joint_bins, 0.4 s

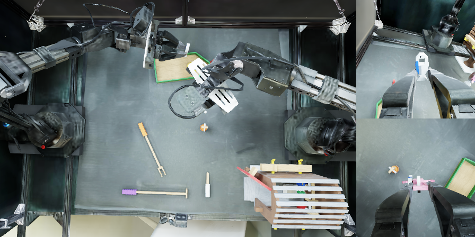R joints -23 6 -2 24 75 -67, 91 -42 234, -28 32 -90, 76 65 -1, 20. L joints 47 15 23 72 -57 -68, 243 3 217, -12 -98 -13, -95 7 32, 16. Camera -6 -1 870, 7 2 -100, 2 -100 -2

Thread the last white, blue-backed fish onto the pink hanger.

128 128 128 128 128 128 2 128 129 128 128 126 130 0
